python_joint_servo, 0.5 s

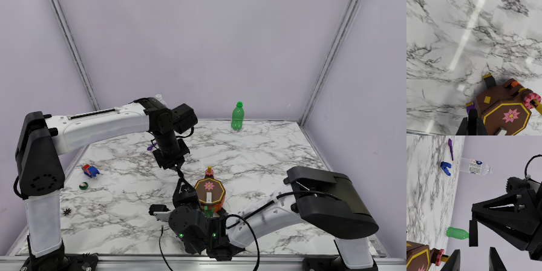R joints 86 121 66 38 70 -84, 194 58 148, 96 25 -9, 4 19 98, 24. L joints -50 111 102 -70 -1 -78, 266 86 152, 13 -12 -98, 46 -87 17, 10. Camera -174 1 659, 77 -1 -64, 0 -100 1
right.servo_j([1.495, 2.114, 1.153, 0.660, 1.227, -1.464])
right.gripper.move(0.024)
left.servo_j([-0.875, 1.939, 1.772, -1.226, -0.012, -1.363])
left.gripper.move(0.010)

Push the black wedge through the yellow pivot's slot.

right.servo_j([1.440, 2.122, 1.164, 0.676, 1.154, -1.503])
left.gripper.move(0.000)
